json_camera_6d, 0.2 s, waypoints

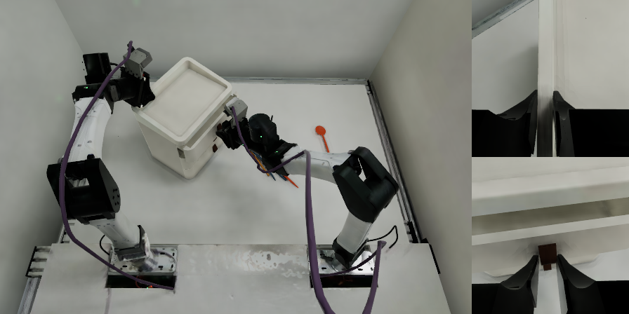R -45 -85 947, -73 -44 53, 66 -64 39, 18. L -268 -197 917, 47 -34 82, 83 49 -27, 15. Camera 964, 2 -50 -87
{"right": {"position": [-0.045, -0.085, 0.947], "rotation": [-0.166, -0.634, -0.755, 0.665, -0.637, 0.390], "gripper": 0.018}, "left": {"position": [-0.268, -0.197, 0.917], "rotation": [0.309, -0.802, -0.511, 0.828, 0.491, -0.271], "gripper": 0.015}}

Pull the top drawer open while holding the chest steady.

{"right": {"position": [-0.007, -0.064, 0.933], "rotation": [-0.166, -0.635, -0.755, 0.665, -0.637, 0.390], "gripper": 0.000}, "left": {"position": [-0.266, -0.197, 0.915], "rotation": [0.294, -0.806, -0.513, 0.828, 0.483, -0.285], "gripper": 0.000}}
